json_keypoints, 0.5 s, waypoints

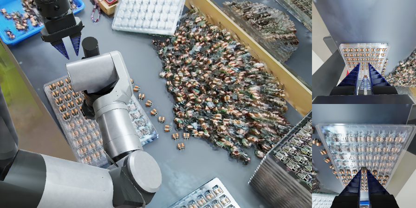R 274 26 66, 4 13 -99, -100 7 -3, 18. L 288 236 127, -2 -17 -98, 100 -10 0, 27. Camera 115 -467 914, 30 44 -85, 82 -57 0
{"right": {"points": [269.2, 9.9, 184.4, 292.7, 24.5, 66.1, 255.0, 27.2, 65.0]}, "left": {"points": [290.2, 257.3, 244.8, 312.0, 234.1, 126.7, 264.7, 238.7, 126.7]}}

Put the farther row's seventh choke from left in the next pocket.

{"right": {"points": [204.8, 59.3, 181.0, 221.4, 74.1, 62.5, 198.3, 76.5, 61.8]}, "left": {"points": [290.1, 257.5, 244.8, 311.7, 234.1, 126.7, 264.8, 238.7, 126.6]}}
